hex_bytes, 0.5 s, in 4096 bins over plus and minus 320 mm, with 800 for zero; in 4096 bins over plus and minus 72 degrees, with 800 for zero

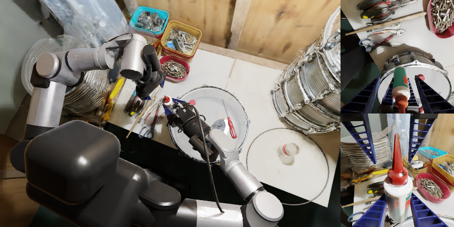R -128 841 274, -67 22 71, 72 0 69, 41. L -172 792 305, -1 100 0, 69 0 72, 70. Camera 1078, -13 96 25, 99 14 0

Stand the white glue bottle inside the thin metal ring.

7928E44E462080686CFFF908793756802801800528
